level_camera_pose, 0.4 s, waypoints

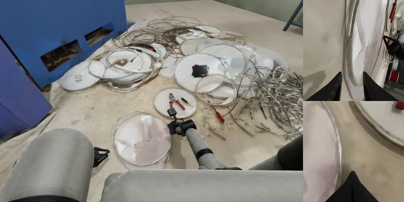R 126 728 489, -25 81 53, 90 0 43, 0. L -235 702 305, 71 49 51, 40 -87 28, 28. Base. Camera 748, 0 71 70, 100 0 0
R532682372475581553590500543000 L441676326571549551540413528028 B500500500

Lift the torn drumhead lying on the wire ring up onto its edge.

R528682371475581553590500543000 L439679327571550551541413528030
